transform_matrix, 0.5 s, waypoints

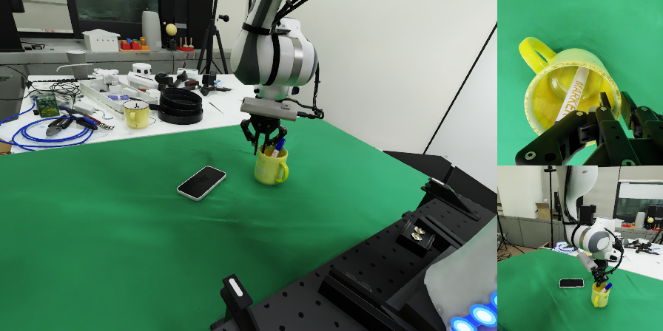R 564 -90 87, -1 1 -100, 67 74 0, 19. Camera 43 355 459, 66 -53 -53, -55 -83 13
matrix: -0.739 0.673 -0.005 0.564 0.673 0.739 0.011 -0.090 0.011 0.005 -1.000 0.087; gripper: 0.019

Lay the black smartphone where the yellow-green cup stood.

matrix: -0.752 0.659 0.010 0.566 0.659 0.752 -0.001 -0.094 -0.008 0.006 -1.000 0.084; gripper: 0.030
